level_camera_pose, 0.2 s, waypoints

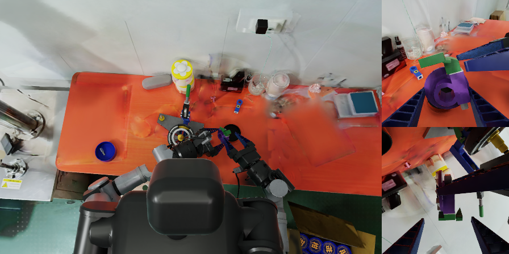R 168 1054 299, -56 23 80, -78 -48 -41, 72. L 138 1095 314, 86 23 46, 47 1 -88, 65. Camera 1244, 0 95 31, 100 0 0
R542764325444523580422452459072 L534774329586523546547501412065

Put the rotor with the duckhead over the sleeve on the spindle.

R543763323444523580422452459080 L534774329586523546547501412024
